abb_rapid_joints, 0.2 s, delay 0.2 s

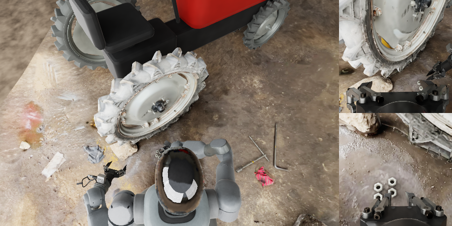R joints 1 78 -86 64 74 -23 7, 489 70 64, 29 38 -88, 87 -49 7, 28. L joints 110 -81 -75 -135 -13 35 46, 291 335 380, 77 -22 -60, -25 -97 3, 97. Camera -99 35 1645, 51 -2 -86, -2 -100 1
T_ROB_R: MoveAbsJ [0.8,77.5,-86.1,63.6,74.0,-22.9,6.6], vmax, fine, tool0;
T_ROB_R: g_MoveTo 28.5;
T_ROB_L: MoveAbsJ [110.3,-81.2,-74.9,-135.4,-13.3,35.1,45.9], vmax, fine, tool0;
T_ROB_L: g_MoveTo 96.6;

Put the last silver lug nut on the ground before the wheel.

T_ROB_R: MoveAbsJ [5.7,73.6,-87.5,80.2,67.8,-25.1,23.7], vmax, fine, tool0;
T_ROB_R: g_MoveTo 29.6;
